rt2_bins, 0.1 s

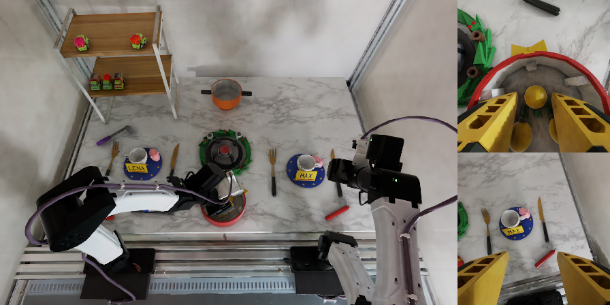R 204 -354 195, 52 -12 -84, -23 -97 0, 65. L 188 -13 38, 22 -55 -81, -93 -37 0, 44. Camera -109 -6 850, 50 -1 -86, -1 -100 1

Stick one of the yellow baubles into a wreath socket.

0 128 128 128 128 128 128 73 128 128 128 128 128 128 130
